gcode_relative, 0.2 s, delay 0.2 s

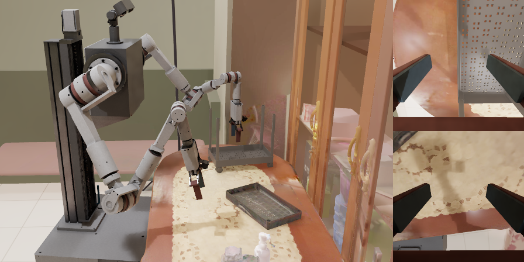R 390 -413 157, 24 0 -97, -1 -100 0, 78. L 502 271 102, 0 -1 -100, 29 -96 1, 78. Camera 510 -1778 889, -9 93 -34, 100 10 0

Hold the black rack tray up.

T2 G91 G1 X-0.7 Y-1.1 Z-1.1 A-0.2 B0.2 C0.1 S78.2
